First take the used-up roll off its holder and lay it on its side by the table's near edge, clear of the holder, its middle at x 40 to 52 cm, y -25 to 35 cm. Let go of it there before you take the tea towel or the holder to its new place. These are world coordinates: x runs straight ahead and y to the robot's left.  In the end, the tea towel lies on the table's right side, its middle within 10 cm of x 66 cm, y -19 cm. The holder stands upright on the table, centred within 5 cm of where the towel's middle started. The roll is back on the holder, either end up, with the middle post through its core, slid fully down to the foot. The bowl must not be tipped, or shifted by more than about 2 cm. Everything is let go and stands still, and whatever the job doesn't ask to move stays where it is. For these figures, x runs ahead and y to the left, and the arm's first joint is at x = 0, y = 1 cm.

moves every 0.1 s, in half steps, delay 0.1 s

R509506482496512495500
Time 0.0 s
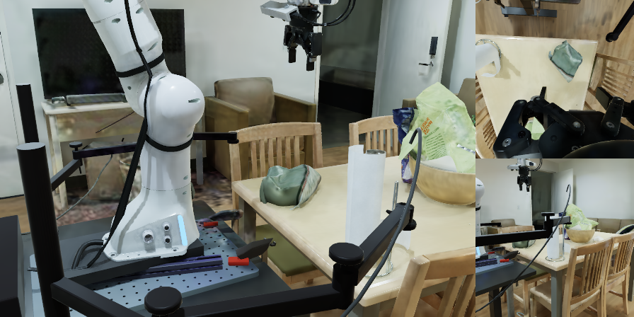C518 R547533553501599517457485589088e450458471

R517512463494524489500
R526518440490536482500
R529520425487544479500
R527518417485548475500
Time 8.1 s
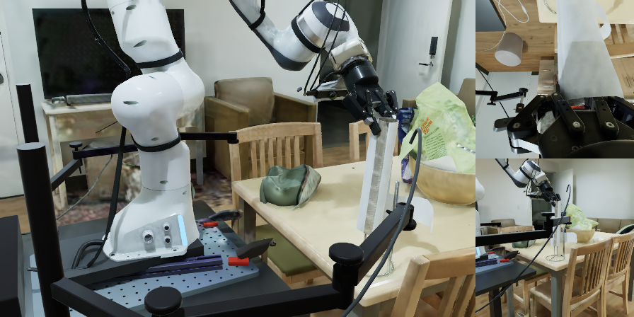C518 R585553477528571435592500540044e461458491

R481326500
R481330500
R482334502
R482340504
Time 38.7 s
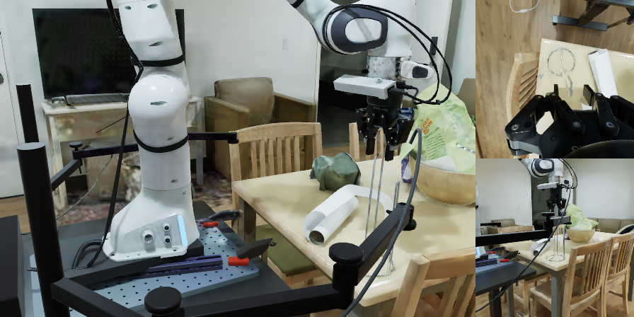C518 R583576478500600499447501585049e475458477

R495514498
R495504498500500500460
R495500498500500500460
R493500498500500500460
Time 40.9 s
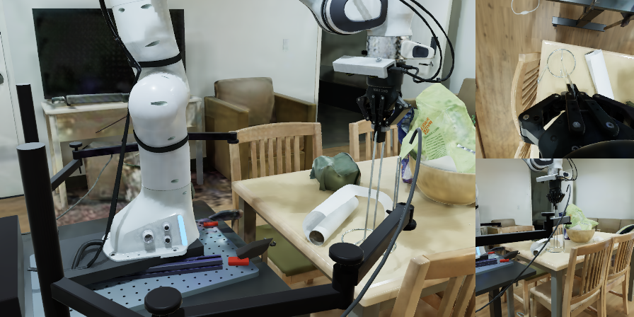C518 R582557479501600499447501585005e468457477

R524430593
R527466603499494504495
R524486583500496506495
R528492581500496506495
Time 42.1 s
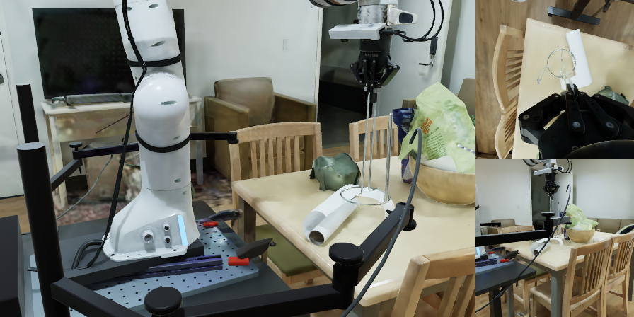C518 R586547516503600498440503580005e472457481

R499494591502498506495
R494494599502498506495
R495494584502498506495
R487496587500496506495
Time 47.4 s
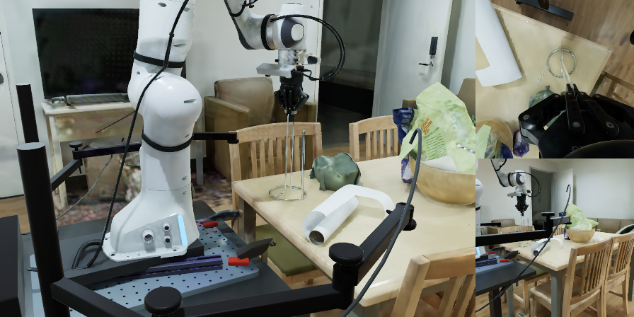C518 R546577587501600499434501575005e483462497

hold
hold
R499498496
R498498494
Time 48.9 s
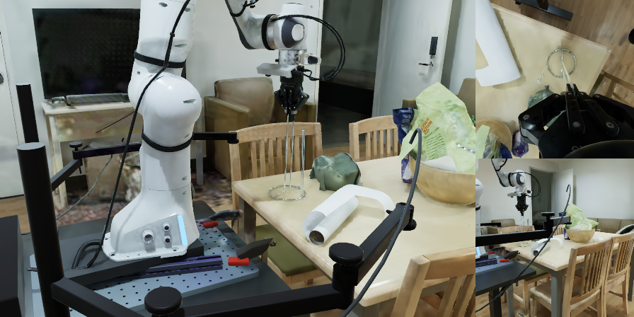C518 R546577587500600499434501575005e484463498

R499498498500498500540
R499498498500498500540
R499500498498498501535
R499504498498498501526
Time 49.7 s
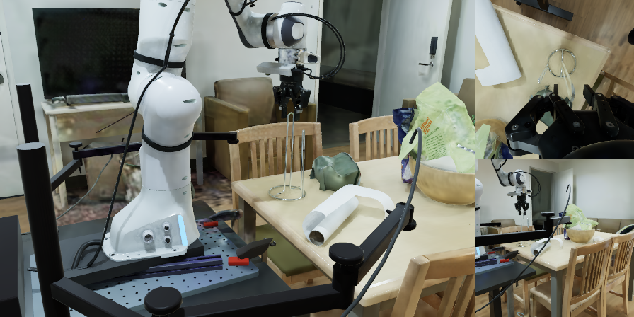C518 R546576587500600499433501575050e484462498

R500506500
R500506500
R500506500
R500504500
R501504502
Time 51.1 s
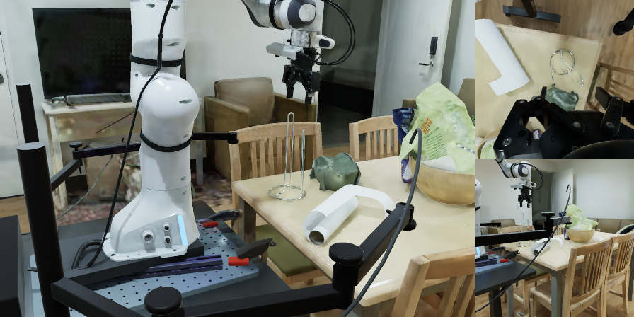C518 R551563577492599507454490588088e477460491

R513502434516558516500
R514500436515558514500
R517500437517558513500
R517500437517558513500
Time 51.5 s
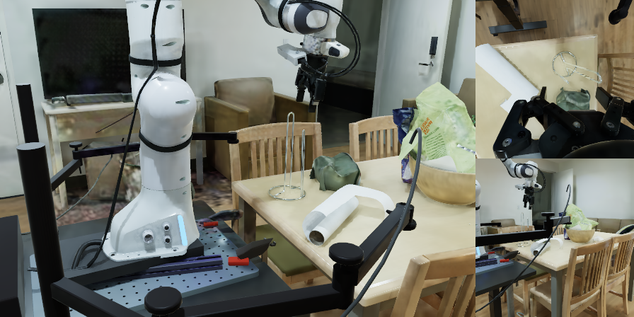C518 R555565568486598516480481596088e476459488

R517498437517560513500
R517498437515560514500
R517498437515560514500
R517498439515560514500
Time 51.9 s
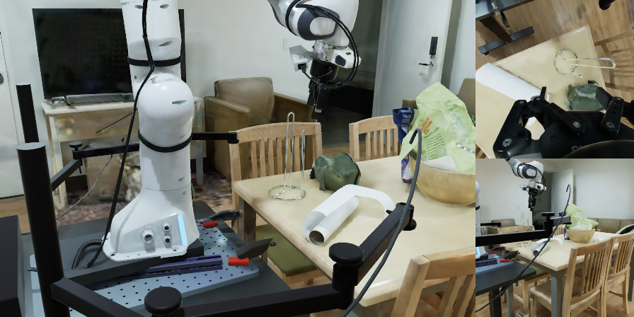C518 R558567558484595527508474596088e474458485

R519498438517560513500
R519498438518560515500
R521498438516560516500
R521498438516560516500
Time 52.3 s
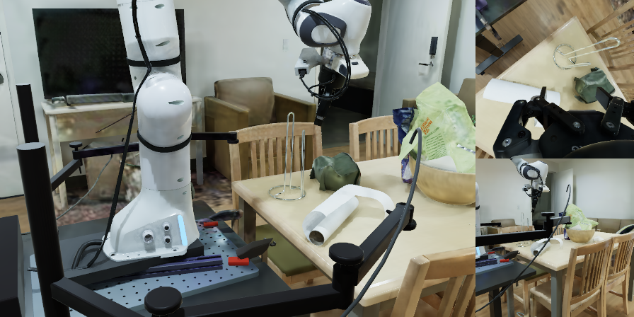C518 R562569549485591538535469588088e472458483

R522498440516560516500
R522498440516560516500
R522498440516560516500
R522496440516560516500
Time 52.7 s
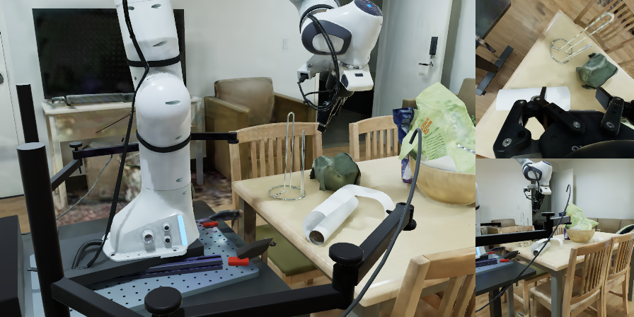C518 R566570539489587548560467573088e472457481

R522496440516560516500
R522498440516560516500
R522498440516560516500
R517506444516560516500
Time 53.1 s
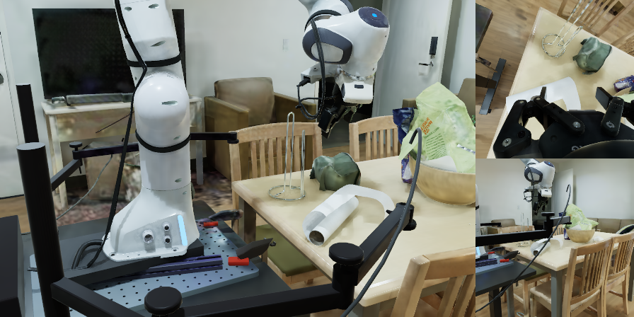C518 R570572530496583556579469552088e471457479

R513512445516560516500
R503522448516560516500
R495530449517560518500
R488540451517560518500
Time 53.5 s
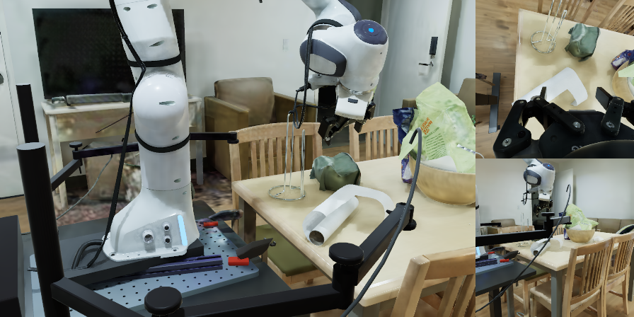C518 R572576522506578562592472527088e471457478

R481548451515560518500
R474558456515558518500
R469566458515558518500
R474550469511544513500
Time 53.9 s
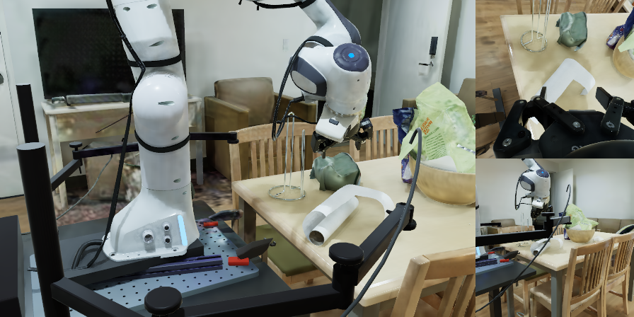C518 R569585516516575565598480499088e472457477

R475558470510540511500
R473564471510540511500
R476560474510536509500
R471570472510538511500
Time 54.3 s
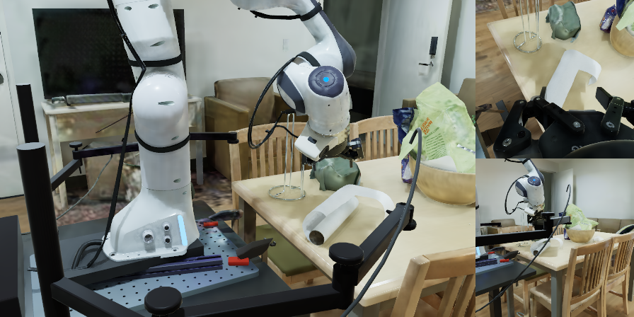C518 R563595512525572565597487478088e475458477

R473574469510540511500
R476570472508538510500
R476566472506534511500
R481560475506530511500
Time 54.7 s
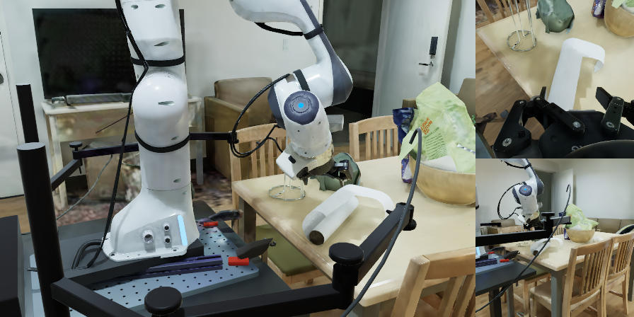C518 R559603510531571564593493463088e480459477

R485550475505528509500
R488544479504524507500
R492532482504520505500
R495526485505518502500
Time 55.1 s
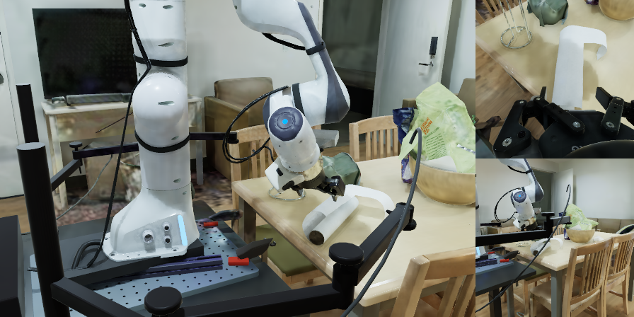C518 R556610507534571561588497453088e485460478

R497520486505516502500
R498518488505514502500
R498516488505514502500
R499516490504514501500
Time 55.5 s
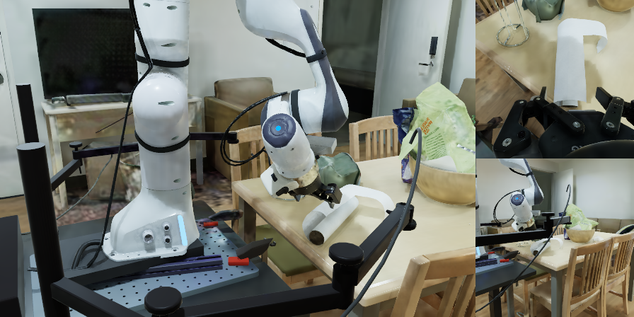C518 R555614506536571560586500449088e489461478

R498516488506514500500
R499512490506512500500
R501506491504510499500
R504502492504508499500
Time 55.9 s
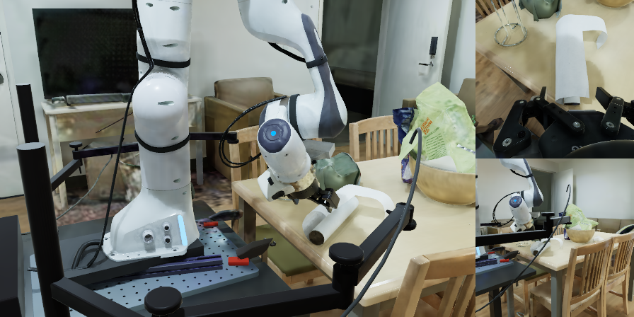C518 R554615505537571560584501446088e490462478

R506500494504506499500
R505498496504506499500
R504498494504506499500
R504500494
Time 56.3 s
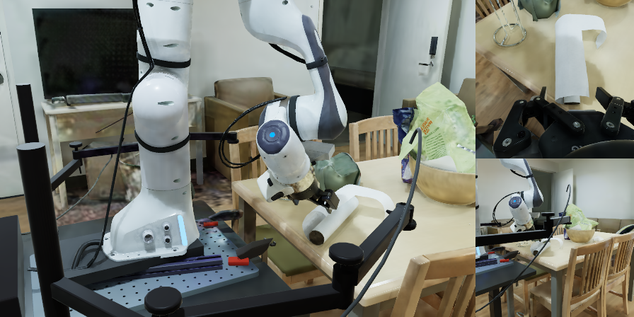C518 R554615505538570560584501445088e491462478

R503500497
hold
hold
hold
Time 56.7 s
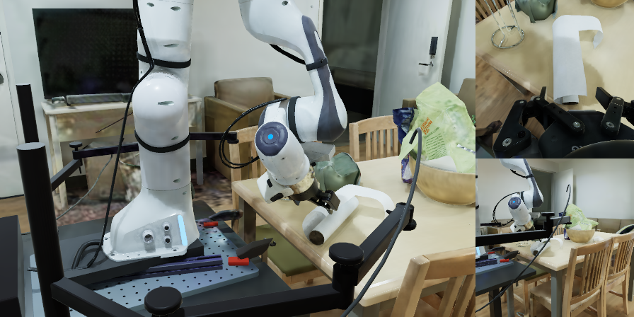C518 R555615505540570560583501444088e491462478

hold
R504526505
R510554509
R513578513498502501500
R515590514
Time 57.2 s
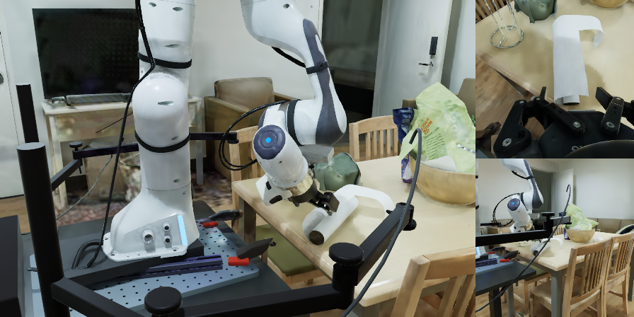C518 R555620505542569559582500442088e497465478

R515580512
R513572513
R513560513
R513550513
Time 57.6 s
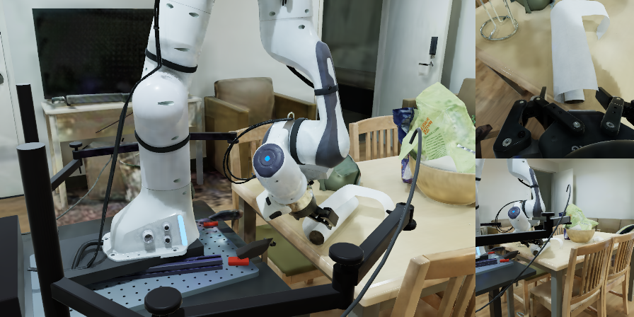C518 R556629506542569559581500442088e508470480

R510536511
R508530512
R508526510
R506524511
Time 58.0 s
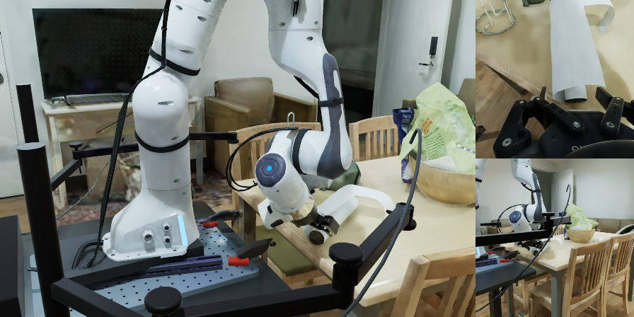C518 R557633506541570559582500442088e512474480

R506518511
R504514511
R509508508501498502476
R512506504501498502476
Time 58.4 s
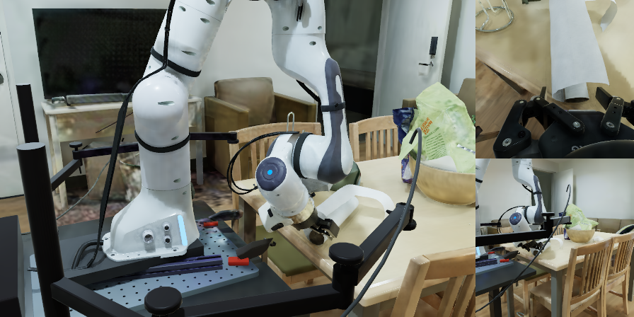C518 R557635506541570559582500442085e514475480

R513504502501498502460
R515504499501498502464
R511504501501498502460
R507504502499498504460
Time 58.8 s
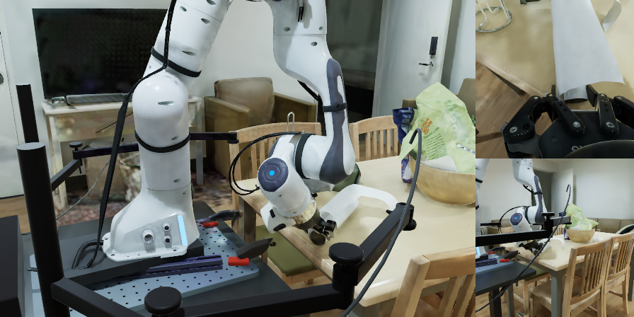C518 R559635506542569558581500442049e514475480

R503504503499498504460
R501506504499498504460
R501506504499498504460
R501506504499498504460
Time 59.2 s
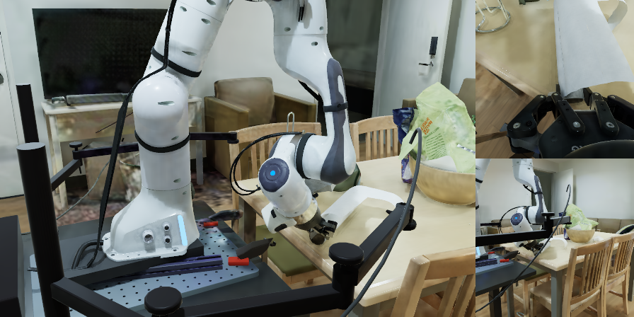C518 R559635506542569558581499442043e515475480

R501504504
R499504504
R497504503
R497504503
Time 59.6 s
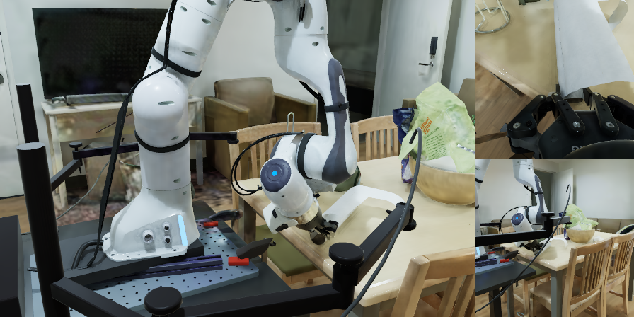C518 R560635506542569559582500442043e515476480

R496504501
R494504502
R494504502
R494504502
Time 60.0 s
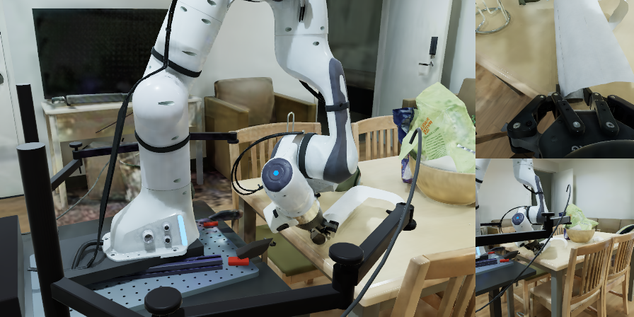C518 R560635506541570559582501442043e514475481

R494504502
R494504502
R494504502
R494504502
R498470507495494498490
R501436510490488495490
R506390517484482491490
R512346521480478486490
R506362519487484487490
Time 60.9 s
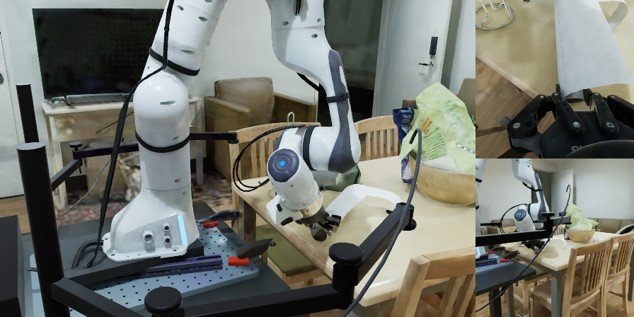C518 R562626508537574556587495451043e505469482

R499348522486484484490
R492344520483480482490
R495336523476474481490
R501326529473470477490
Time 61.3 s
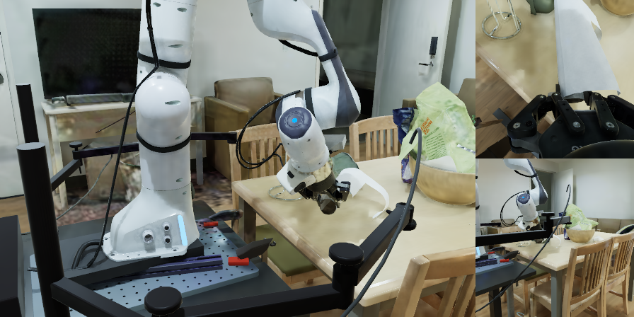C518 R565610510535577553591486460043e488462481

R505330532470466474490
R504340530470466474490
R500356525471466476490
R499370522471468478490
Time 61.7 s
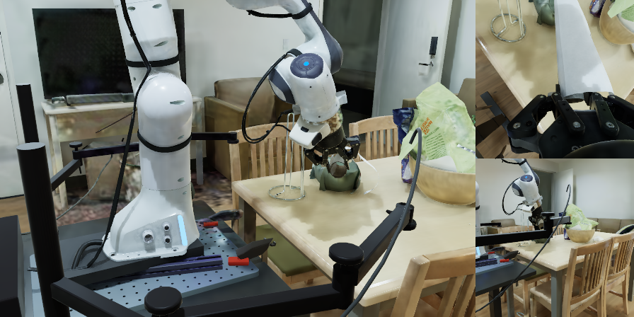C518 R571587516535581546594470482043e468457479

R500378517471468478490
R501382515469466479490
R504384511469466479490
R506384513468466481490
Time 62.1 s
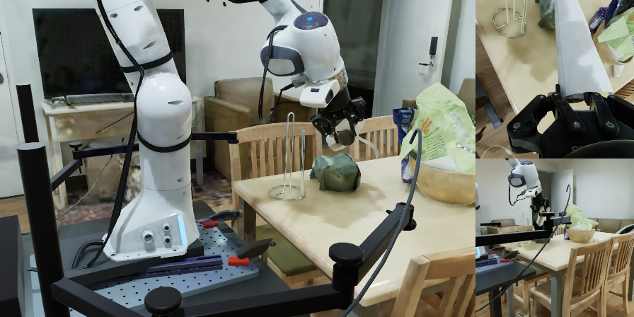C518 R575568521538584539590457504043e454457477

R511382513468464481490
R513384514467464484490
R513386514467464484490
R512388515465464484490
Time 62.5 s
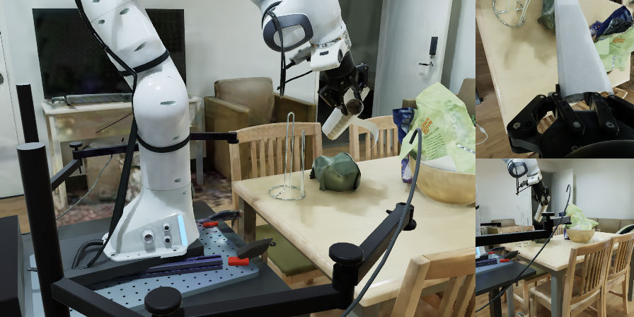C518 R579550526542585532581449528043e445459479

R506394519463464485490
R501398523463464485490
R493406528463464485490
R485410530461464486490
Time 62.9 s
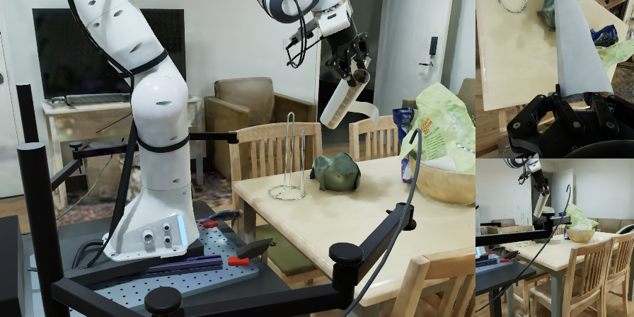C518 R582533532546585526568447550043e441460481

R476418534459464486490
R468422536459462486490
R457428542459462485490
R452432544457462485490
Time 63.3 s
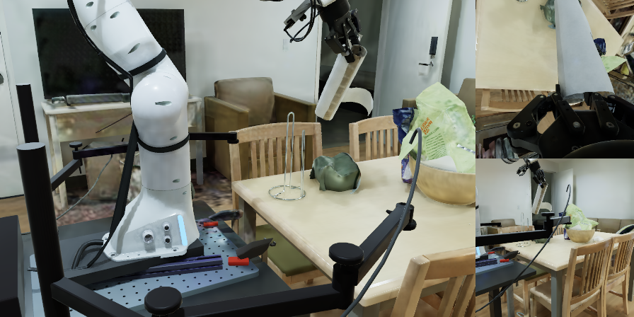C518 R580519541551583520552451570043e437461482

R444444547459464486490
R438452547461466486490
R444466534467472490490
R441474533467474490490
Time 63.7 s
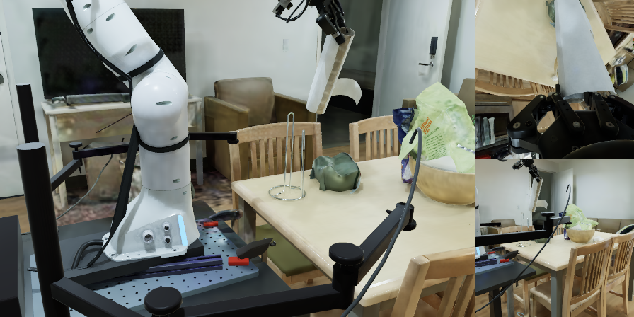C518 R573510551557581516535458584043e433463483

R440476533465474491490
R440478535468476492490
R437478538468474492490
R435478539465474491490
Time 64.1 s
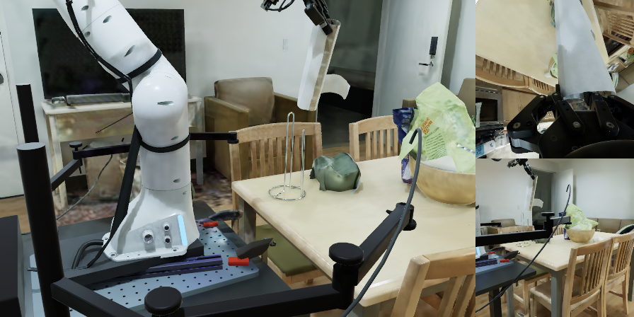C518 R565505560561578514522466592043e429465483

R438480536465476491490
R439478538465476491490
R439478538464476489490
R443478537467476490490
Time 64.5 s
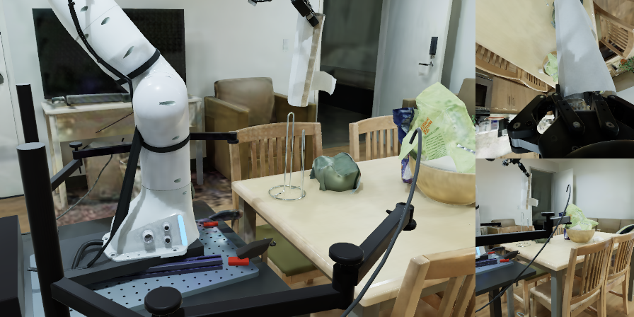C518 R556500570565575513508477597043e426466484

R449490543468478492490
R457502542470482493490
R467510541473484495490
R477516533473488496490
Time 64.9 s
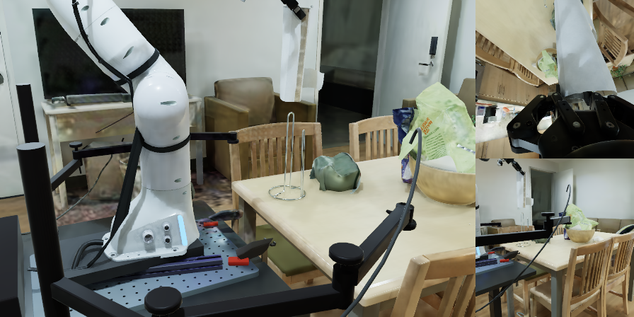C518 R548497580568572513496486599043e424467484

R493516515478492499490
R501518510482496502490
R508520506484498501490
R508522506484498503490
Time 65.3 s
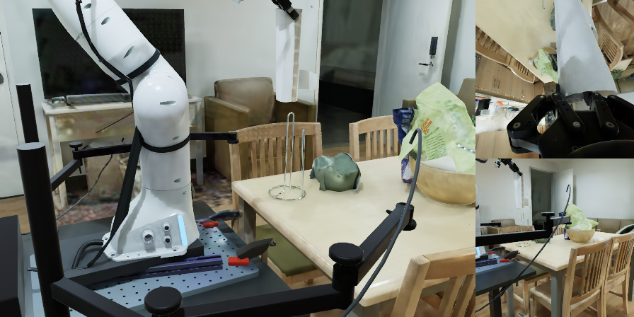C518 R546498585570571513491490599043e425467486

R508522506486500503490
R508520504486500503490
R507520502488500502490
R507520502488500502490
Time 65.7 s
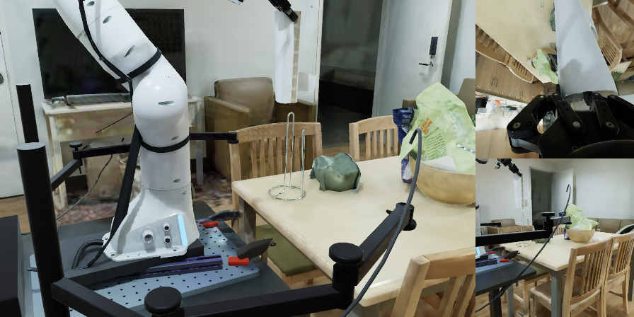C518 R546499588569571513489493599043e426466487

R507520502488502502490
R508516497490502501490
R510514492490502501490
R511514488490504501490
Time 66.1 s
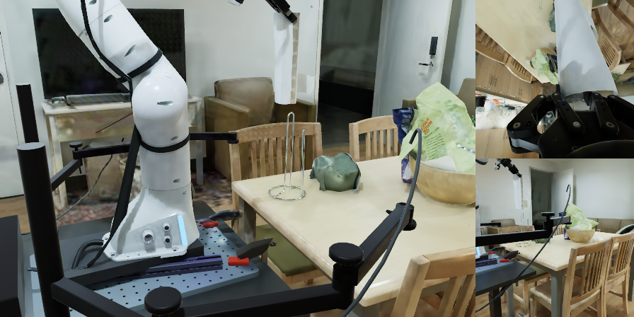C518 R545500590569571512488494599043e427466488

R510512486490504501490
R510514486490504501490
R509514484491504503490
R507512485492504503490
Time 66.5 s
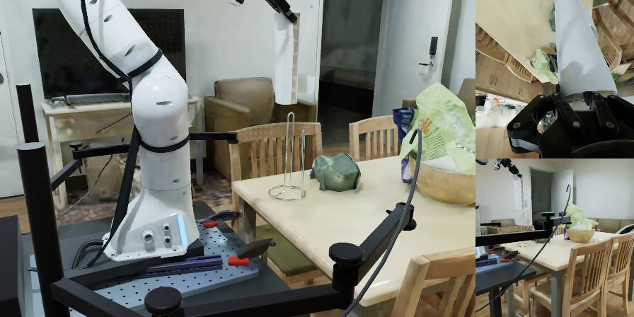C518 R546501589570571511489495599043e427466489

R505506490494502502490
R502502493
hold
hold
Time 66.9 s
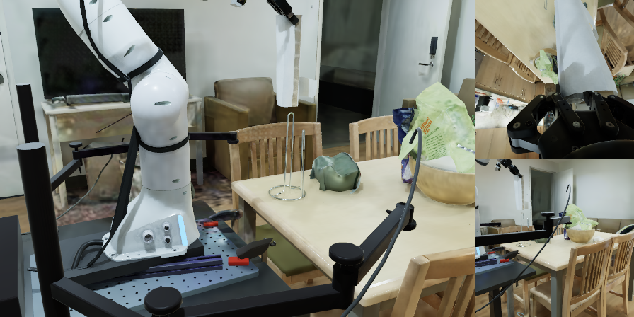C518 R547501588569572508491497600043e427466490

hold
hold
hold
R498512501
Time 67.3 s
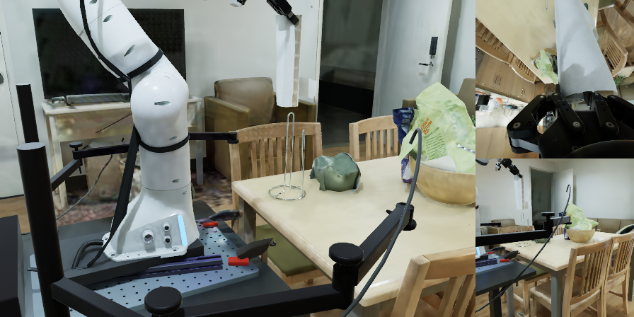C518 R547501588569572508490498600043e427466490

R498526501
R498540501
R500554500
R502562499
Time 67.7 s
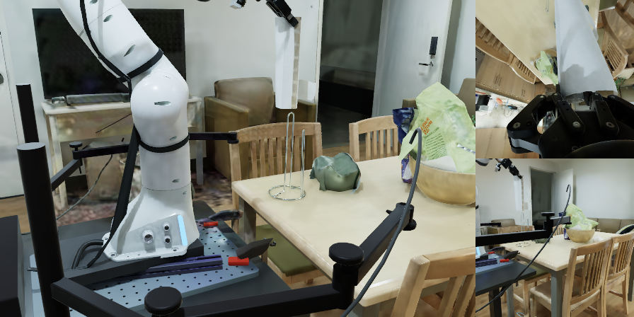C518 R546505588568573507490500599043e427466490

R504566501
R504580501506500498490
R502594499506502498490
R501594497
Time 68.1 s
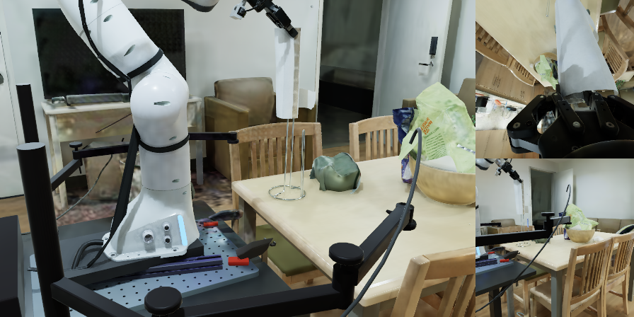C518 R546514588568573508489500599043e427467491

R503596497505502496490
R504596499505502496490
R504600499505502496490
R504582499505502496490
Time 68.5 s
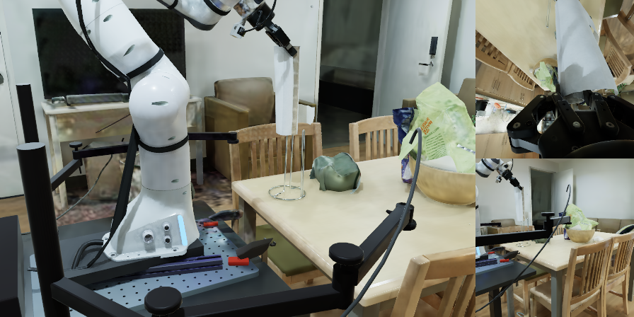C518 R546528588568573507489500599043e427467493

R504584499507502496490
R504586499507502496490
R502598499507502496490
R501582497505500496490
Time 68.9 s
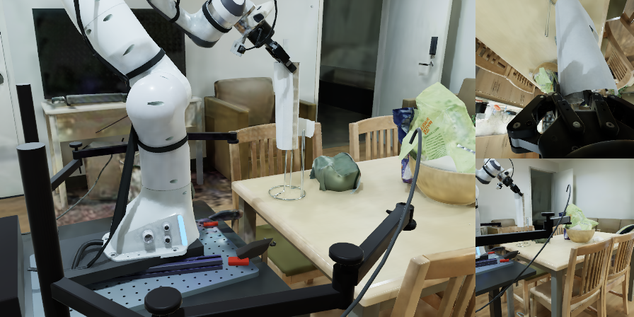C518 R546540588568573507490500599043e427468497

R501584497506500498490
R502586499506500498490
R502596499508502497490
R502582499508502497490
